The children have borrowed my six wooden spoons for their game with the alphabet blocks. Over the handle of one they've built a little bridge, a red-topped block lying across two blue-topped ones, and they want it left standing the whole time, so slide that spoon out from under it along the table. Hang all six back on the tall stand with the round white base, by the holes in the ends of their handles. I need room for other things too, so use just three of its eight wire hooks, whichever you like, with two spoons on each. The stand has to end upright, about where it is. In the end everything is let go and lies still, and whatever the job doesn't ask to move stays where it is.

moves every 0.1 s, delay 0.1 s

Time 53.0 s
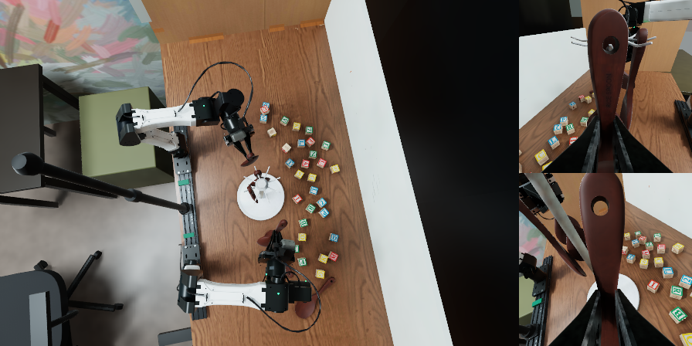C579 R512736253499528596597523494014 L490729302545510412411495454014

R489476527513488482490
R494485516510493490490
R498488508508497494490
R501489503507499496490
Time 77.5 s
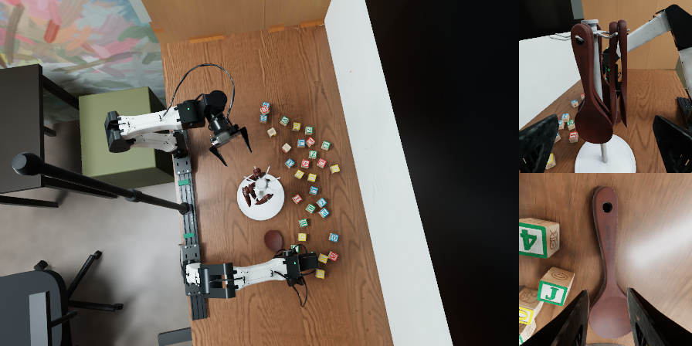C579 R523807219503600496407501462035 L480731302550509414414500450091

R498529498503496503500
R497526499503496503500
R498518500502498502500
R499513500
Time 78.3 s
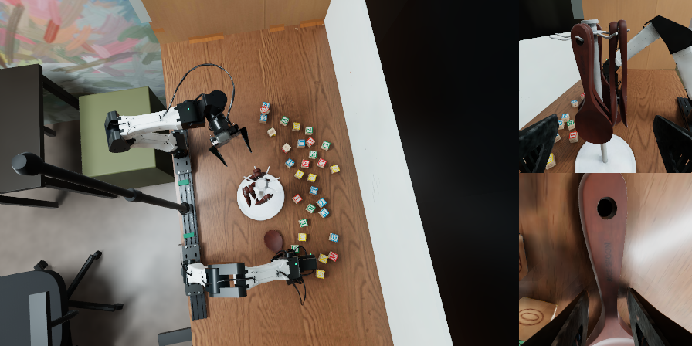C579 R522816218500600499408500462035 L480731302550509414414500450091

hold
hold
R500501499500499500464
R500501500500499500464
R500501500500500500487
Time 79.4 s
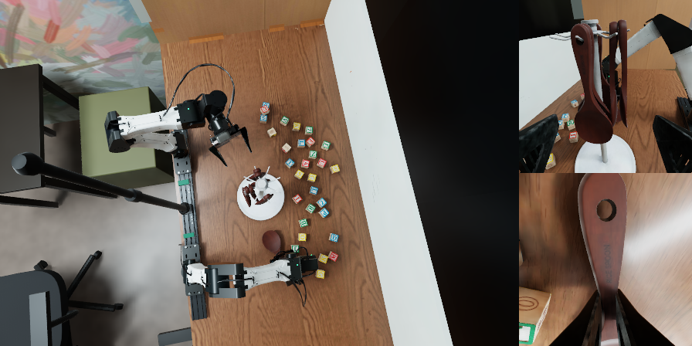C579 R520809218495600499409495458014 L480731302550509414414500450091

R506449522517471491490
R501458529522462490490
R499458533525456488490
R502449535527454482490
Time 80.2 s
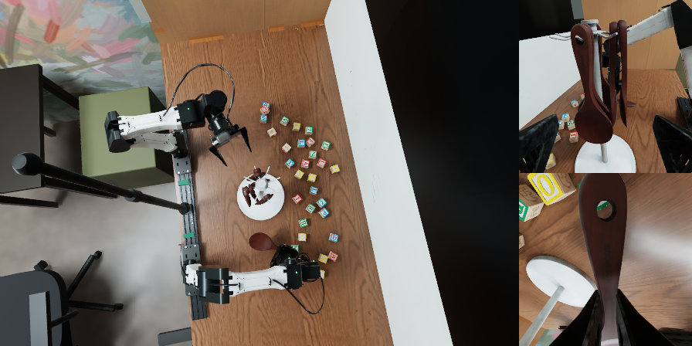C579 R517790232495591541463536414014 L480731302550509414414500450091

R499434534529457465490
R498430533529459462490
R497428532530460459490
R496426530530462457490
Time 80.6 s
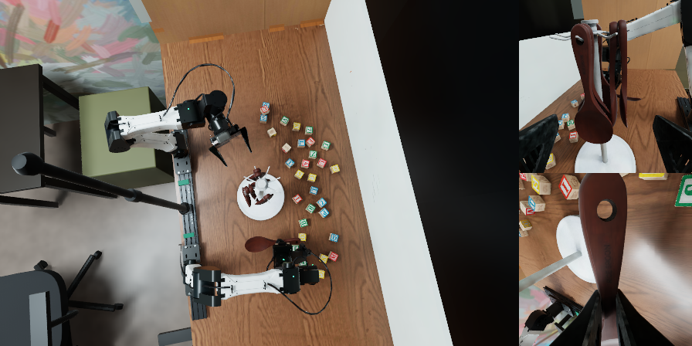C579 R515776241496576565516565426014 L480731302550509414414500450091

R495425529529464455490
R494423527529467452490
R492421525529469450490
R490419522529472448490
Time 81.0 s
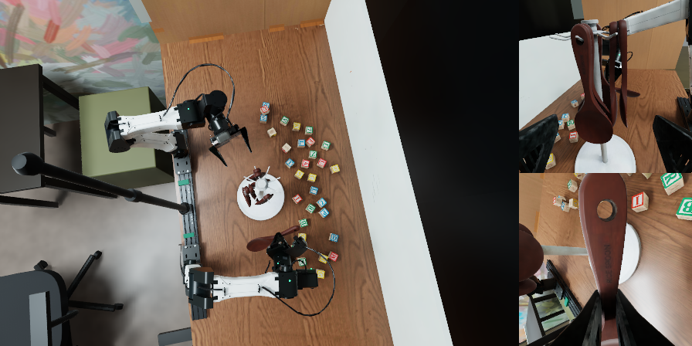C579 R515764247497559580555568452014 L480731302550509414414500450091

R489419520529475446490
R487418518529478445490
R485417516529480444490
R484424519526482450490
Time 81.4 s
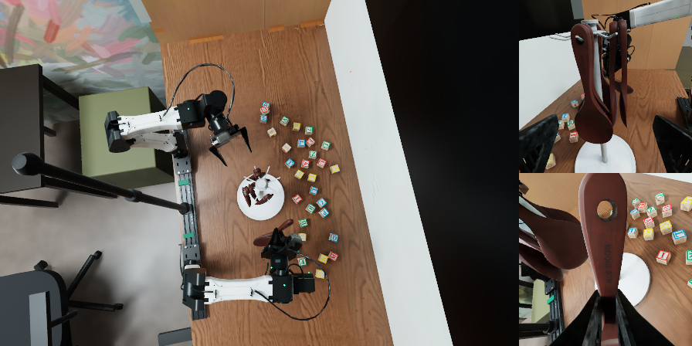C579 R514748252498538593588544484014 L480731302550509414414500450091

R483432522523484455490
R483447525518486467490
R481458527513488478490
R483466522509491485490
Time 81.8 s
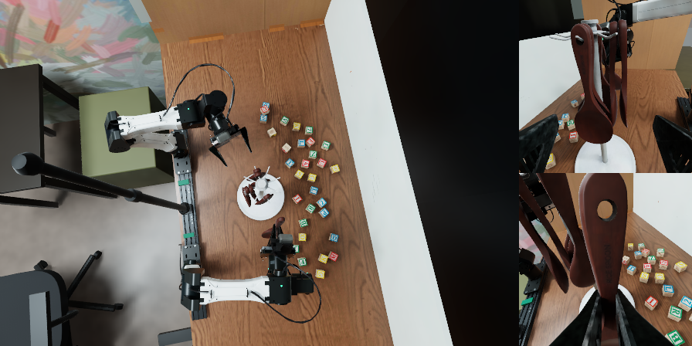C579 R512737258494523597599515502014 L480731302550509414414500450091

R486472514507495490490
R489473508506497492490
R489474507505498494490
R489474507505498494490
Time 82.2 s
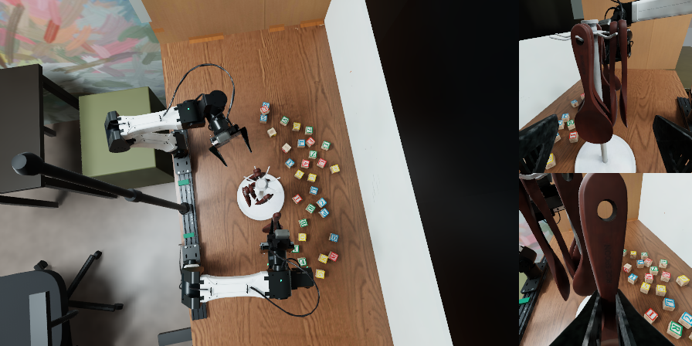C579 R512736259493522597599512504014 L480731302550509414414500450091

R489475507505498495490
R490477506504498495490
R493484504503499497490
R497493501
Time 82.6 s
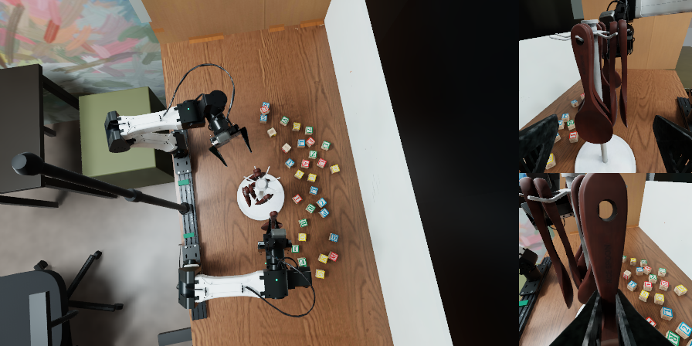C579 R510730261493518598600506506014 L480731302550509414414500450091

hold
R501502500
R502503500
R501503500
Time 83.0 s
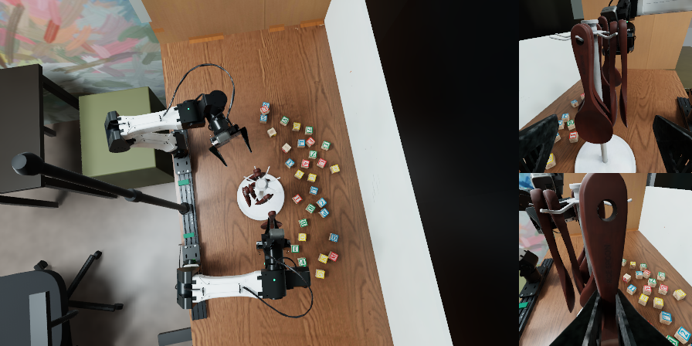C579 R509729261493517598600506506014 L480731302550509414414500450091

R501503500
R501503500
R501502500
R501502500
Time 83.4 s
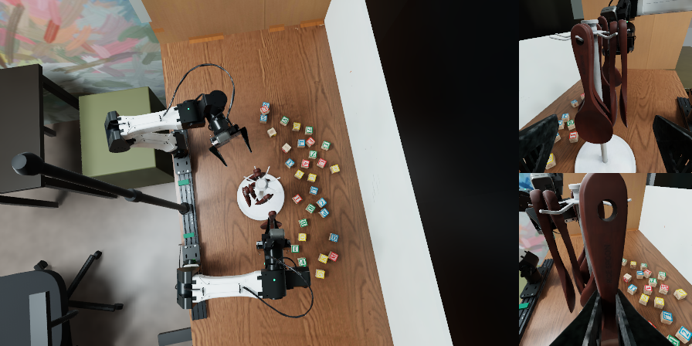C579 R509729261493517598600506506014 L480731302550509414414500450091

R501502500
R501502500
R501502500
R501502500
R501502500
R501502500
R501502500
R501502500
R499503506500498501490
R497503511500495501490
R496504516500494501490
R497504516500494499490
R498502510500496498490
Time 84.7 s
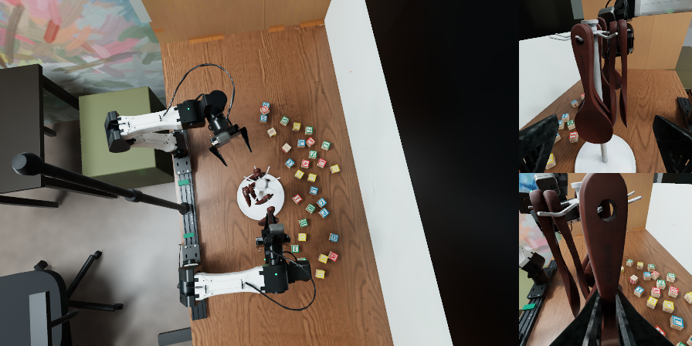C579 R507730266486517597599509513014 L480731302550509414414500450091

R501501505
R503501501
R503502500
R503501500
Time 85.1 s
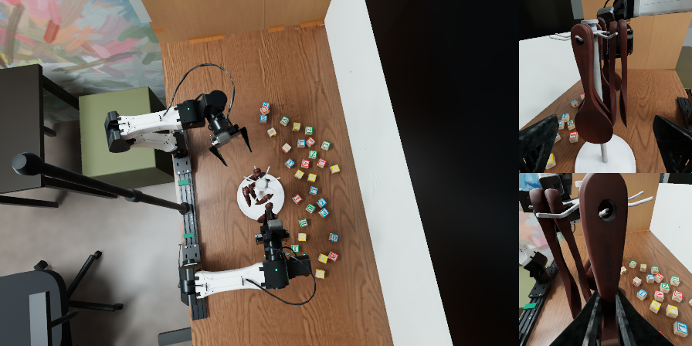C579 R507730267485517597599509514014 L480731302550509414414500450091

R503501500
R502501500
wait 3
R500501502
R499501504500498499490
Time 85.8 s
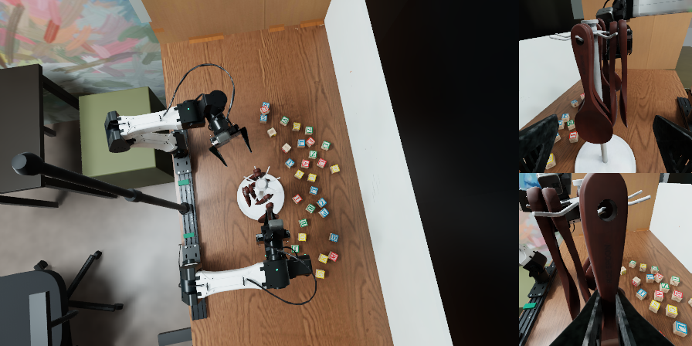C579 R508730267485517597599506514014 L480731302550509414414500450091

R496502505
R497502506500498502490
R497501503
R498501502
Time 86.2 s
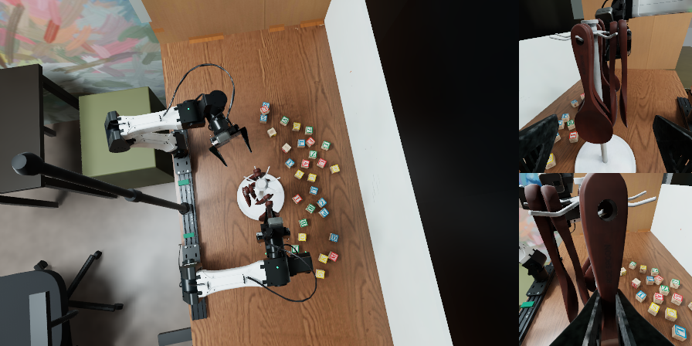C579 R507730269483517597598507516014 L480731302550509414414500450091

hold
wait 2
R499502501
R499502503500499502490
R498503505500498503490
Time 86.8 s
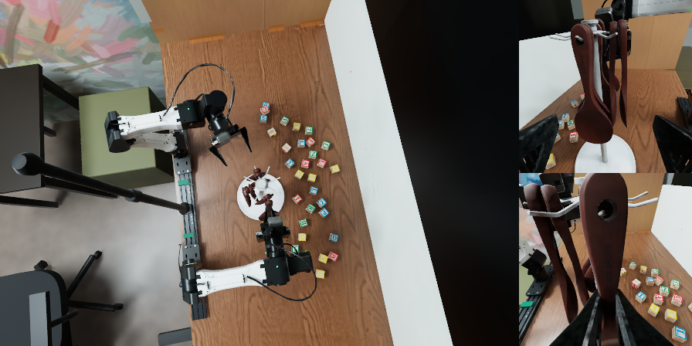C579 R507730269482517597598506517014 L480731302550509414414500450091

R497504507500497503490
R497503507500497501490
R497501506
R498500504
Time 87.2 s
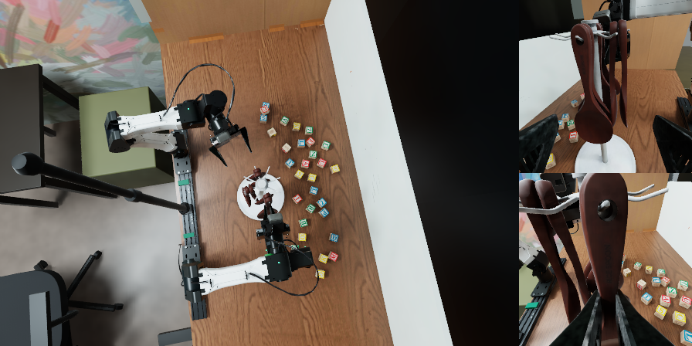C579 R506731272479517596598508519014 L480731302550509414414500450091

R498500502
R497500500
R497500499
R497500499
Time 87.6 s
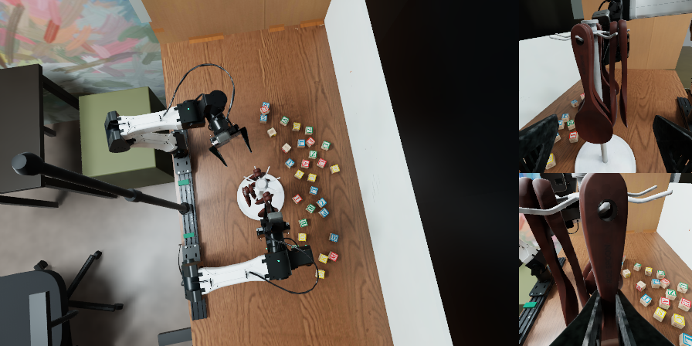C579 R506731272479517596598508520014 L480731302550509414414500450091

R497500499
R498500499
R498500499
R498500499
R498500499
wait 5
R499499500500500500523
R500499500500500500523
R500499500500500500517
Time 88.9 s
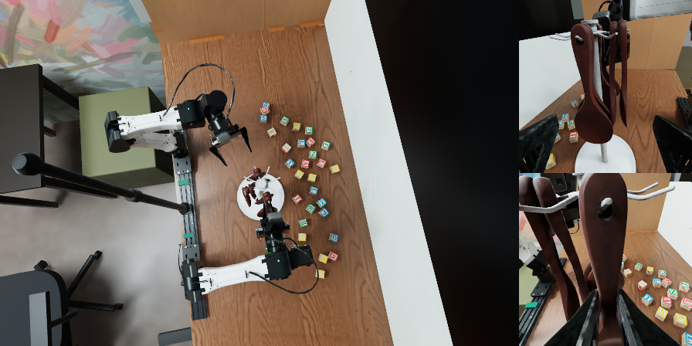C579 R505732272479517596598509520035 L480731302550509414414500450091

hold
hold
hold
R500499492500502500500
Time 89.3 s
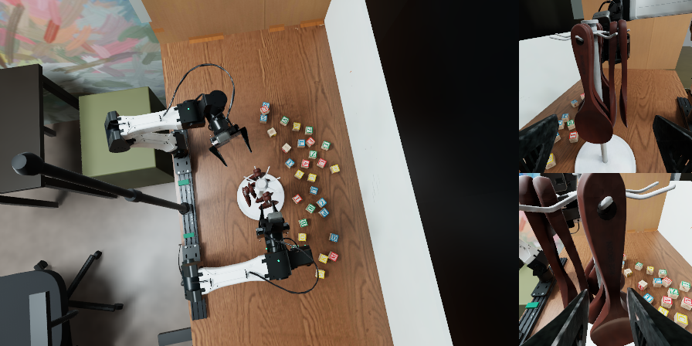C579 R505732272479517596598509520035 L480731302550509414414500450091

R500498484500505500500
R502497471500510498500
R505495459500515498500
R497490463500514497540
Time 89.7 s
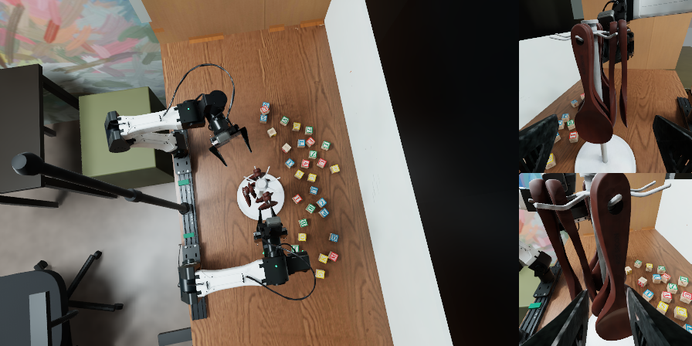C579 R505730263489517598599510509045 L480731302550509414414500450091

R489487472500510495540
R480488485500505495536
R478490492500503495518
R486496496500502497508
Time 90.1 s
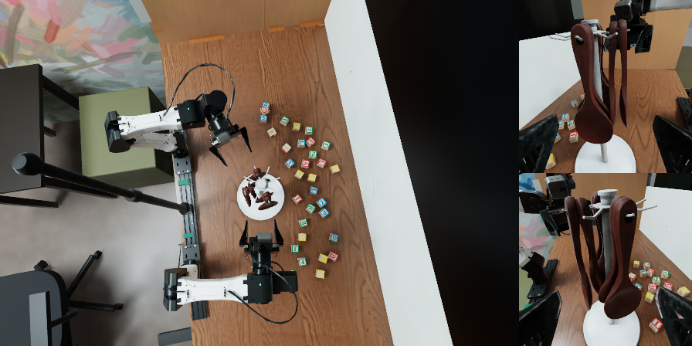C579 R499726258495518598600504504091 L480731302550509414414500450091

R496500497
R504504497
R506506497500502503500
R506505497500501503500
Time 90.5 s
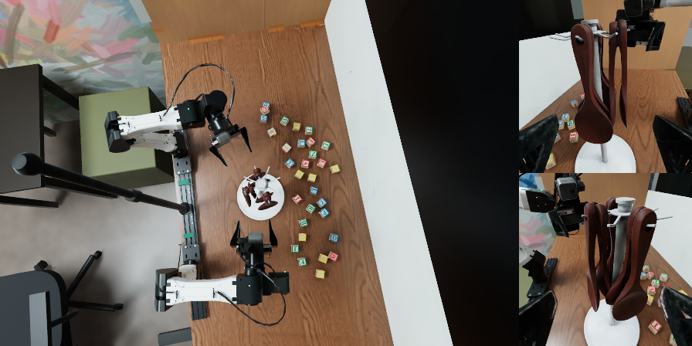C579 R496725258496518598600501504091 L480731302550509414414500450091

R505504497500501503500
R506503497
R506503498
R505502499
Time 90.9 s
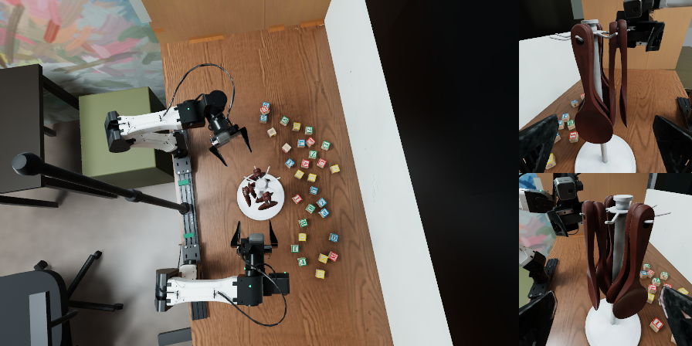C579 R497725257497518598600503503091 L480731302550509414414500450091

R503500500
hold
R501498500
hold
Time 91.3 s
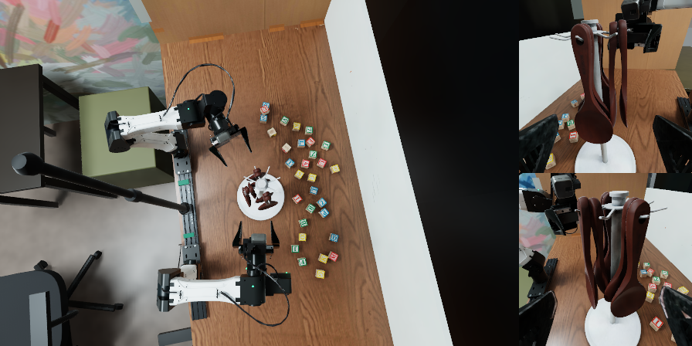C579 R498726257497518598600504503091 L480731302550509414414500450091

hold
hold
hold
hold
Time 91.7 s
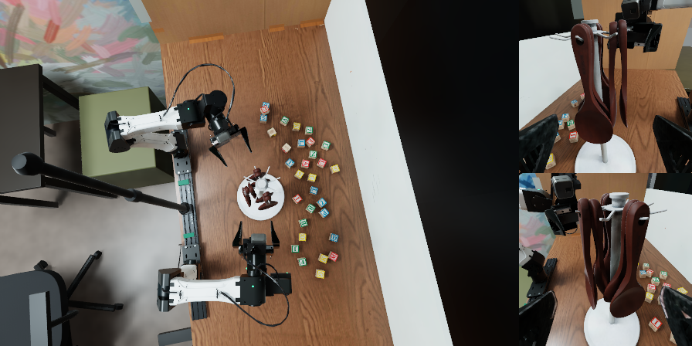C579 R498726257497518598600503503091 L480731302550509414414500450091

hold
hold
hold
hold
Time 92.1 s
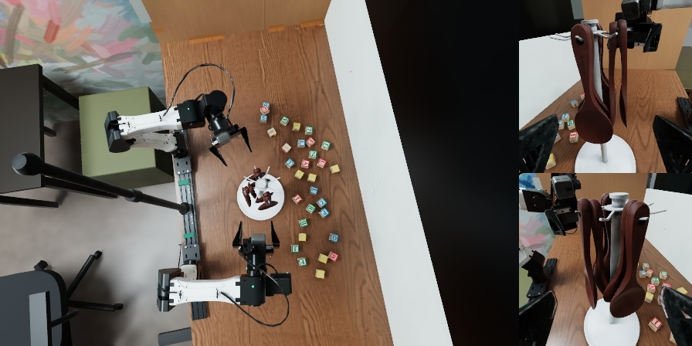C579 R498726257497518598600503503091 L480731302550509414414500450091

hold
hold
hold
hold
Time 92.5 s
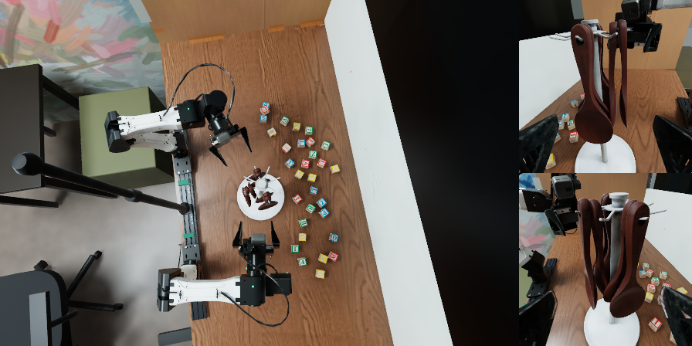C579 R498726257497518598600503503091 L480731302550509414414500450091

hold
hold
hold
hold
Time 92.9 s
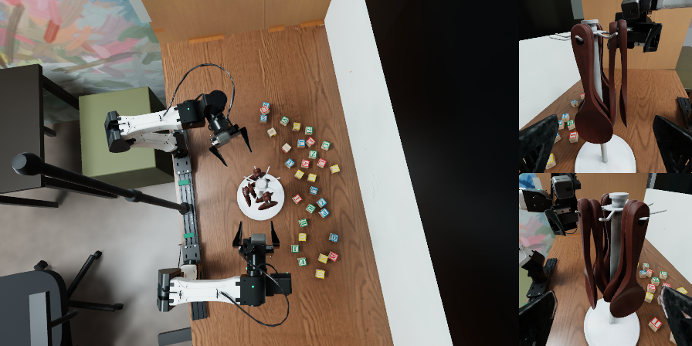C579 R498726257497518598600503503091 L480731302550509414414500450091

done
